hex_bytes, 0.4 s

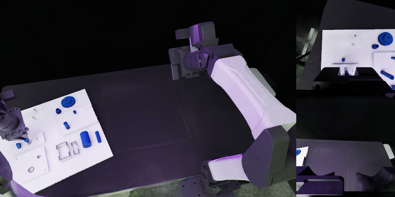R 130 497 517, -19 67 71, 97 1 25, 73. L -461 660 347, -19 91 37, 89 1 45, 9. Camera 719, 0 78 63, 100 0 0

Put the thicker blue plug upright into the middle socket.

80080080080080080002D7E67F8839800800800FFF
